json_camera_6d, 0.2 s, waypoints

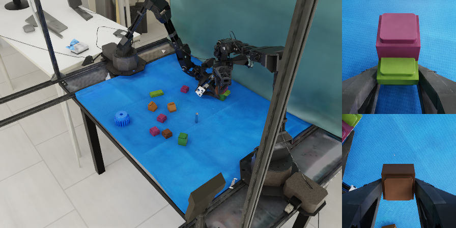R 209 -107 1342, 1 77 64, 10 63 -77, 31. L 232 -92 1470, 74 66 -14, -58 52 -62, 31. Camera 891, 0 -77 -64
{"right": {"position": [0.209, -0.107, 1.342], "rotation": [0.995, -0.070, 0.073, 0.101, 0.632, -0.769], "gripper": 0.031}, "left": {"position": [0.232, -0.092, 1.470], "rotation": [0.338, -0.538, -0.772, -0.584, 0.523, -0.621], "gripper": 0.031}}

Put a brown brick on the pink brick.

{"right": {"position": [0.226, -0.132, 1.363], "rotation": [0.996, 0.053, -0.073, -0.090, 0.639, -0.763], "gripper": 0.016}, "left": {"position": [0.232, -0.092, 1.470], "rotation": [0.339, -0.538, -0.772, -0.584, 0.523, -0.621], "gripper": 0.016}}
